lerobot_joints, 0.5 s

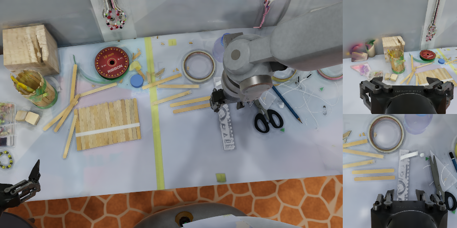R joints 34 61 -109 108 166 -9 46, 361 -145 36, 0 0 -100, -5 -100 0, 50. L joints 129 -71 -75 -137 -29 31 30, 304 340 182, 79 -21 -57, -26 -97 0, 102. Camera 95 52 1004, 28 -6 -96, -20 -98 0
{"right_j1.pos": 33.7, "right_j2.pos": 60.8, "right_j3.pos": -108.6, "right_j4.pos": 108.1, "right_j5.pos": 166.5, "right_j6.pos": -9.4, "right_j7.pos": 45.9, "right_grip.pos": 49, "left_j1.pos": 129.0, "left_j2.pos": -71.5, "left_j3.pos": -74.9, "left_j4.pos": -137.1, "left_j5.pos": -29.1, "left_j6.pos": 31.4, "left_j7.pos": 30.1, "left_grip.pos": 100}

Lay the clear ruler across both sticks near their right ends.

{"right_j1.pos": 30.3, "right_j2.pos": 58.7, "right_j3.pos": -104.8, "right_j4.pos": 107.6, "right_j5.pos": 165.5, "right_j6.pos": -8.6, "right_j7.pos": 49.2, "right_grip.pos": 50, "left_j1.pos": 129.0, "left_j2.pos": -71.5, "left_j3.pos": -74.9, "left_j4.pos": -137.1, "left_j5.pos": -29.1, "left_j6.pos": 31.4, "left_j7.pos": 30.1, "left_grip.pos": 100}
